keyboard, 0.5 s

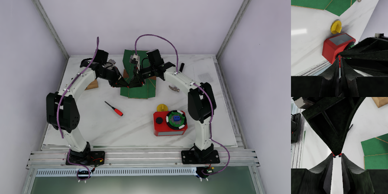R -79 755 533, -93 35 -12, 2 37 93, 17. L -100 759 536, 67 70 23, 65 -71 28, 4. Camera 960, 0 86 51, 100 0 0

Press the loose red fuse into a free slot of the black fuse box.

R> a3 s4 z13 L> d1 f1 s1 x4
